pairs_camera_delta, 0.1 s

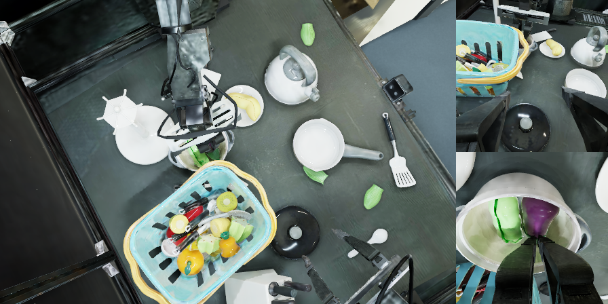R -36 -10 727, 11 36 93, 87 -49 8, 0. L 161 162 567, -60 -65 46, 73 -68 0, 59. Camera 759, 0 -17 -99

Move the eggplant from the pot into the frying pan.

R: position x=-1 y=+3 z=-7 rotation rx=-0.9 ry=+0.2 rz=+0.5 | L: position x=+0 y=+0 z=+0 rotation rx=+0.0 ry=-0.1 rz=+0.1
